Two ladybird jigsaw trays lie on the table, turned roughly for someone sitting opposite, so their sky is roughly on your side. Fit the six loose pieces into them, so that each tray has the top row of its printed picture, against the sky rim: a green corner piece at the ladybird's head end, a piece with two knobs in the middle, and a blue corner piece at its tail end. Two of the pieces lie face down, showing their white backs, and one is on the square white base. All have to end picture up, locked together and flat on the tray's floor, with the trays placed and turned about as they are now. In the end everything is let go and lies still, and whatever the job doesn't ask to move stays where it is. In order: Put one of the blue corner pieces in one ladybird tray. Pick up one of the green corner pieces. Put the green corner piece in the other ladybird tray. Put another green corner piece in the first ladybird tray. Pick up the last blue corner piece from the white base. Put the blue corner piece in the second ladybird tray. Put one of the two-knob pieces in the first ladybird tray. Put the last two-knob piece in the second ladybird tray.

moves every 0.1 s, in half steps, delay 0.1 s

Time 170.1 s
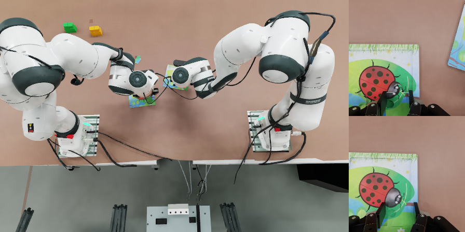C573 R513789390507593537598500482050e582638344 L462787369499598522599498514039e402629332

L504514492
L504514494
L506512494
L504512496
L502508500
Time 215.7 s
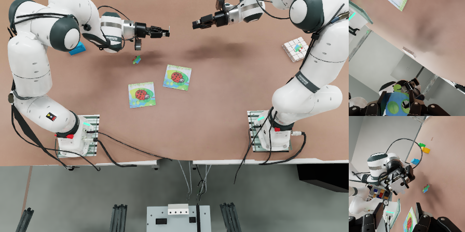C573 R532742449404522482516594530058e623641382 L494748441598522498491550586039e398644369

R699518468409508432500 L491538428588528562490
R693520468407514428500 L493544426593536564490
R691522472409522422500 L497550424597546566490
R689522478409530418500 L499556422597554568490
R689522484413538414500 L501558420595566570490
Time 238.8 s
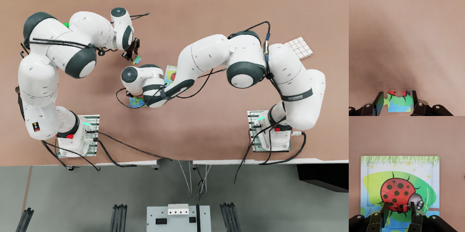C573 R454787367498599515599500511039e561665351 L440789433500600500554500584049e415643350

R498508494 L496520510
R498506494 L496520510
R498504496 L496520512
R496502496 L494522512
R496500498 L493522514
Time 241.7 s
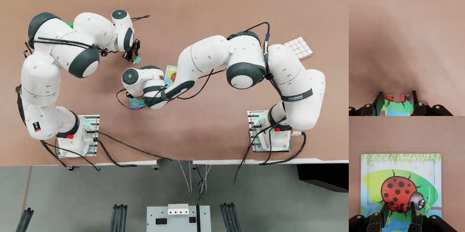C573 R453788367497599516599502511039e561666351 L439792433500600500554500584049e417645352

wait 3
R502502500 L500500500500500500493
L500500500500500500493
R502504500 L500500500500500500488
R500504498 L500502498500500500495
R500504498 L500502498500500502490
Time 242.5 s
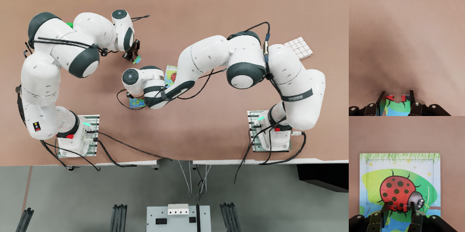C573 R454788366497599516599501511039e561665351 L439792433500600500554500584040e417645352

R500504498 L498502498500500502492
R500504498 L498502498500500502491
R498504498 L498502498500500502491
R498504498
R498506498
R498504498
R496504498
R496504498
R496504498
R496504498
R498504500
R498504500
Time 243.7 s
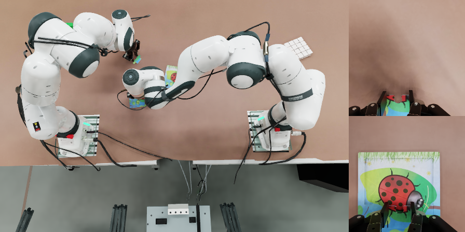C573 R454789366497599516599501510039e561665351 L439792433500600500554500584039e417645352

R498504500
R498504500
hold
hold
hold
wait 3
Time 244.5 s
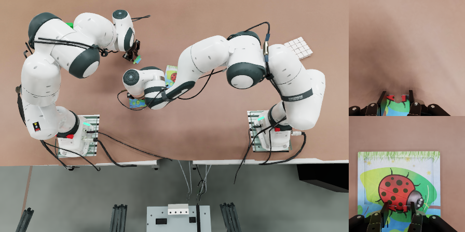C573 R454789366497599516599501510039e561665351 L440792433499600500554500584039e417645351

hold
hold
hold
hold
hold
hold
hold
hold
hold
hold
R496498500
R498498498
hold
hold
R502500498
R504500498
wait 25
R502498500502500500514
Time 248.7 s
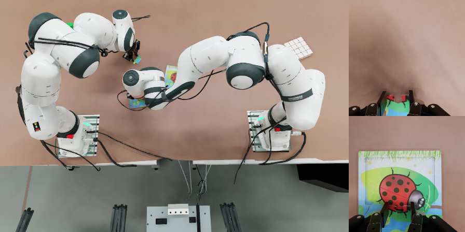C573 R454789366497599516599502510039e561666350 L440792433499600500554500584039e417645351

R502498500502500500511
R502498500502500500511
hold
R498494502
R496494502
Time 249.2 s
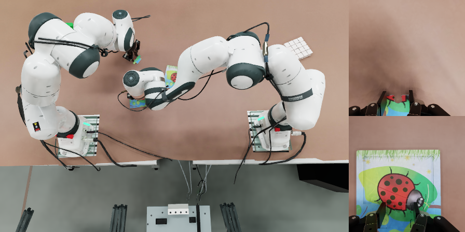C573 R454790365497599516599501510050e561666350 L440792433499600500554500584039e417645351

R498494502
hold
hold
hold
hold
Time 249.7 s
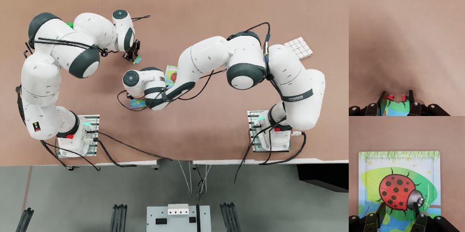C573 R454789366497599517599501510050e561665350 L440792433499600500554500584039e417645351

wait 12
R504492502500500500540
R508480504498500500540
R531466515498500500539
R555454526498500500524
R594446544496500498510
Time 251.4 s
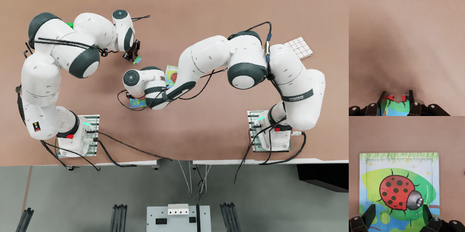C573 R455786367496598517599502510090e564661351 L440792433499600500554500584039e417645351

R626444557
R657444568494498498500
R677444571492496498500
R689448570490496498500 L500492498
R693450566488498500500 L502482498500502500490
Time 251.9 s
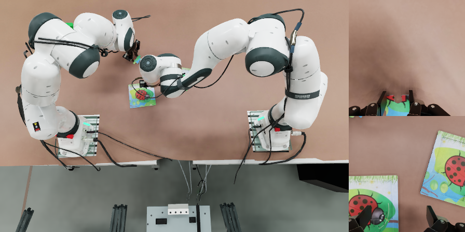C573 R476779381497598518600501509090e576648354 L440792433499600500554500584039e417645351

R690454560488498500500 L520462491502512498490
R686456558488498500500 L539442486504522498490
R680458557488496500500 L573424473506536494490
R676460559488496502500 L604410458506548492490
R672462563490498502500 L637408442508560490490
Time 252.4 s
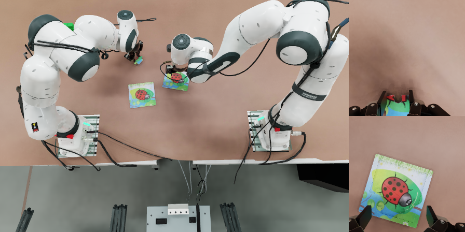C573 R511773396500599514600499509090e596633354 L444789431495600502565502576039e418643348

R669462565490498504500 L653412432508570490490
R667464567492498504500 L663428425510578492490
R665464571492496504500 L667440421510584494490
R665464575494498504500 L669458421510586496490
R663466577494498504500 L669468425510586496490
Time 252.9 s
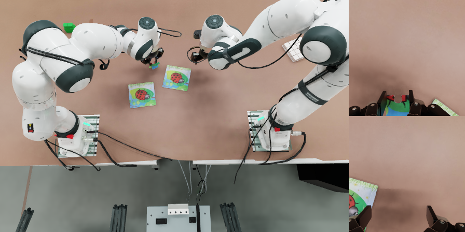C573 R548768413501600508600499509090e612625348 L476779414497599510593499536039e418640337

R661468577494498504500 L659484430510580498490
R659470577494496504500 L649502438510576498490
R657472576492496502500 L618522453510564500490
R657472576492496502500 L594534464510554500490
R657474576490498502500 L561534482508538498490
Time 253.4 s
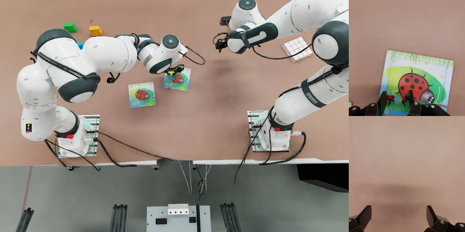C573 R581765428501600506600498509090e622623346 L499781398499599515600502493039e423644333

R655476578492498504500 L540526494506526494490
R649476582492498504500 L528512503502516492490
R641478586492496504500 L522500507502512490490
R617484579492496504500 L522490507500508490490
R593494572492496504500 L522486505500508490490
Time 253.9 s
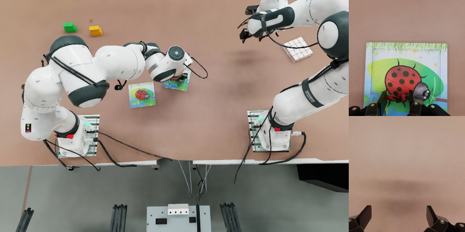C573 R610763440502600504600498509090e627623347 L501788395498598517599505485039e428648331

R562504561492496504500 L522484505500508490490
R540512554490496504500 L522484507500506490490
R522514545492496506500 L520482507500506490490
R512514541492496506500 L520482509500506490490
R507512534494496506500 L520482509500506490490
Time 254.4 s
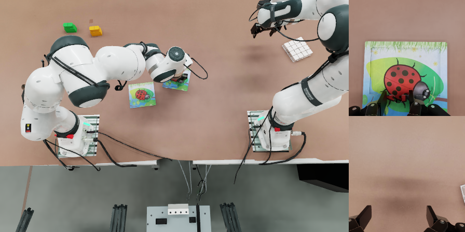C573 R623763446502600503600497509090e628623351 L501789395498599517599505485039e428649331

R503510530494498506500 L520482509500506490490
R499506528494498506500 L516484507498506492490
R497506526496496506500 L510486502498504494490
R495504526496496506500 L504488500
R495504526496496506500 L502488498
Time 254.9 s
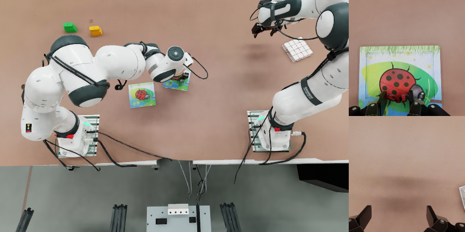C573 R625764447502600502600497509090e628624353 L503788396502598518598501481039e428648332

R495504526496496506500 L500490494
R495504526496498506500 L498494494
R495504524496498504500 L496498492
R495502520 L494502494
R493500514 L492504494
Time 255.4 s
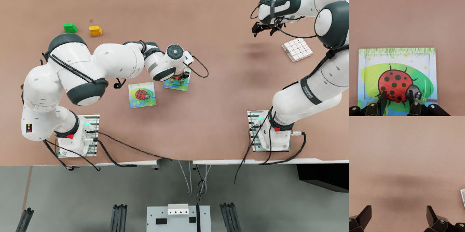C573 R625764449500600500600500510090e628625355 L504786396504598518598500481039e427648333

R494498506 L494504496
R496496500 L496502498
R498494496
R500494494
R502494494
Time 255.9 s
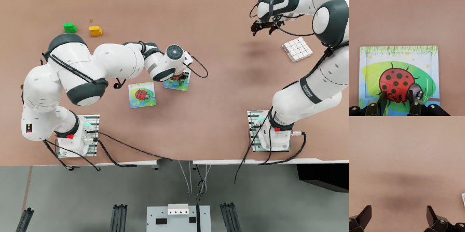C573 R624765451500600500599500510090e628626357 L503787396503598517598500482039e427648333

R500494494
R500494494
R500494494
R500494494
R500494494
R500494494
R500496494
R500498494
R500500494
R500502494
hold
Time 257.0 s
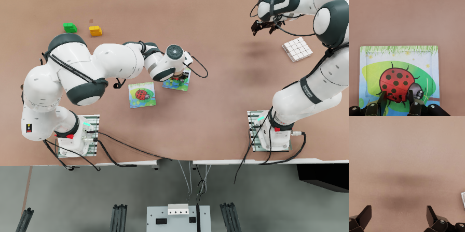C573 R624764450500600500599500510090e628625357 L503787396503598517598500482039e427647333

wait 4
L500502498
hold
L500506496
L498508496
L498510496
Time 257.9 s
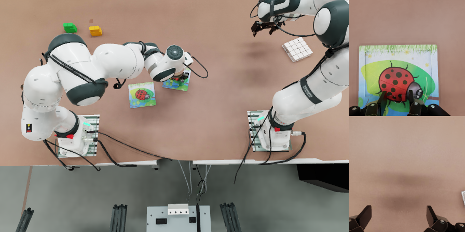C573 R624764450500600499599500510090e628625356 L504787395503598517598500481039e427647332

L496510496
L496512496
L496514496
L498514498
L498512498
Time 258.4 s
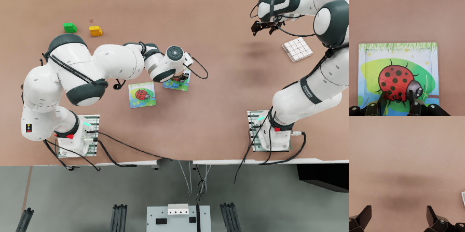C573 R624764450500600500599500510090e628625356 L503787394503599517598501481039e427647332

L500512500
L500510500
L500510500
L500510500
L500510502
L502510502
L504508502
L506506502
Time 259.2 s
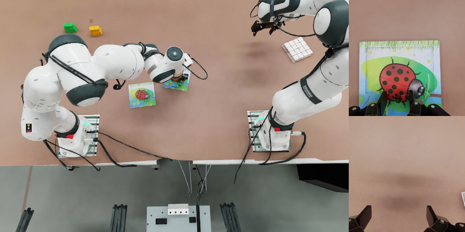C573 R624764450500600500599500510090e628625356 L503788394502599517598501481039e427648332

L504504502
L504502502
hold
hold
hold
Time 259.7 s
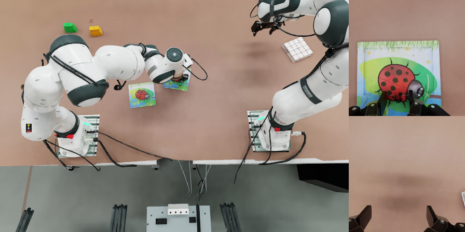C573 R624764450500600500599500510090e628625356 L503789394503598517598500481039e428648332

L502500500
L502502500498500500490
hold
L502504500
hold
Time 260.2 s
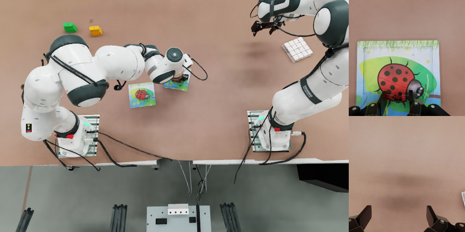C573 R624764450500600500599500510090e628625356 L503789393503598517598500481039e428648332

L500504502
L500504502
L500506502
L500504502
L502504502
L502504504
L502502504
L502502504
L502502504
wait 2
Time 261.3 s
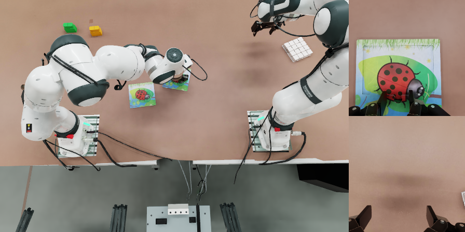C573 R624764450500600500599500510090e628625356 L503790393503599517598500482039e428648332

hold
hold
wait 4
L498498500
L498498498
L496498498
